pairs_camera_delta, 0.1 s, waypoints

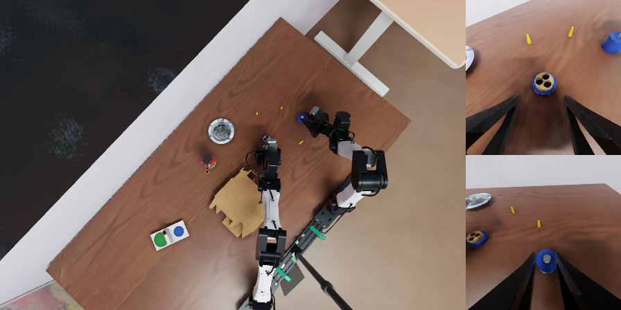R 323 -167 1317, -66 -49 56, 66 -75 12, 30. L 151 -39 1332, 0 -70 71, 100 1 1, 64. Camera 1345, -1 -13 -99

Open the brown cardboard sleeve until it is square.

R: position x=-20 y=+7 z=-21 rotation rx=+0.2 ry=+0.0 rz=-0.5 grip=+9 | L: position x=-10 y=+13 z=-52 rotation rx=+3.0 ry=+0.5 rz=+0.4 grip=-10
